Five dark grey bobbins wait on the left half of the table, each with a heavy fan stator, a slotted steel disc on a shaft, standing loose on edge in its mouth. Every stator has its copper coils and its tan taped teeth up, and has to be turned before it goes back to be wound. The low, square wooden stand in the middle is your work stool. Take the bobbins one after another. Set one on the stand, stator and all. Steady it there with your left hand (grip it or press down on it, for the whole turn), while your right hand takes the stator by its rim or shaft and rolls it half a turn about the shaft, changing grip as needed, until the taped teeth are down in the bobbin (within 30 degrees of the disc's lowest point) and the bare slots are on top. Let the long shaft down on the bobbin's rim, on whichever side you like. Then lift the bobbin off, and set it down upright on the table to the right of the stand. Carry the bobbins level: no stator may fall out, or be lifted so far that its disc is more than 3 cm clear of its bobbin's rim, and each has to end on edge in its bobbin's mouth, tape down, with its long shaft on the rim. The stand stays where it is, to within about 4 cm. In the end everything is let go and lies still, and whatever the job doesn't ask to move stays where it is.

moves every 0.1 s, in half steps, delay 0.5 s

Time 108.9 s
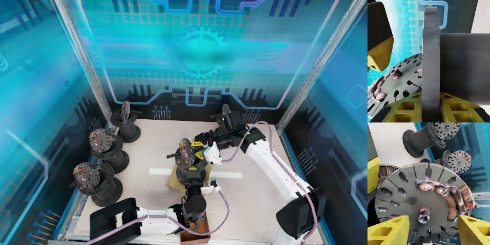C547 R512648352411545503459418540043 L511666342496499600501600501013

L502510500
L502510500
L502510500
L502510500
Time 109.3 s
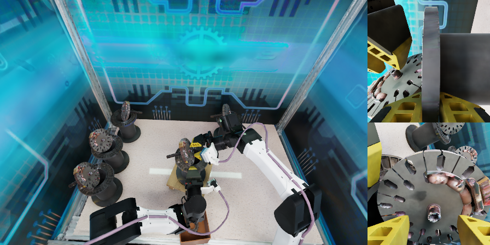C547 R512653354412548503458419541043 L511666342496499600501600501013

R494502500 L502510500
R486506501504498500500 L502510500
R482508501506496500494 L502510500
R482510501506496500494 L502510500
R488512505504498500489 L502510500
R492510504502500500492 L502510500
R496508504502500500490 L502510500
